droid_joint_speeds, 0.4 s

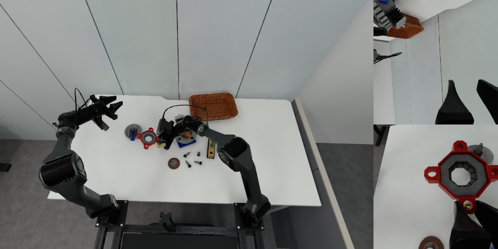R joints 39 127 -94 51 39 -78, 336 118 130, -2 71 -70, 99 -9 -12, 24. L joints 25 92 -64 -81 56 -71, 432 306 313, 74 -59 -33, 64 77 5, 38. Camera -117 -13 1014, 52 -1 -85, 2 -100 2

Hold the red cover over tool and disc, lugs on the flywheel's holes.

[-0.35, -0.28, 0.19, 0.74, 0.21, 0.69, 1.00, -0.02, 0.00, 0.00, 0.00, 0.00, 0.00, 0.61]
